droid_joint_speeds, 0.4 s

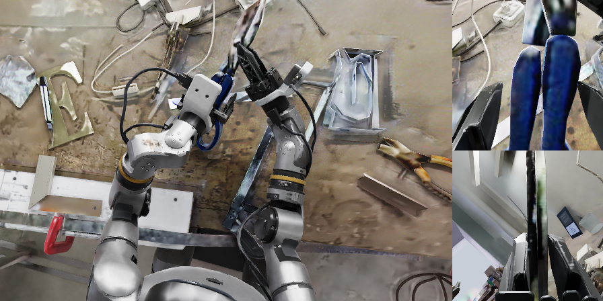R joints -65 10 -33 49 30 23 43, 452 51 186, 62 70 34, 63 -20 -75, 17. L joints -48 24 -1 -17 -70 80 46, 390 82 120, 85 -21 -48, -25 -97 -2, 62. Camera 152 4 802, 18 5 -98, 25 -97 0

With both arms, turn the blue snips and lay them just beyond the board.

[0.00, 0.00, 0.00, -0.01, 0.00, 0.01, 0.00, 0.97, -0.01, 0.01, 0.00, 0.02, -0.02, 0.01, 0.01, 0.38]
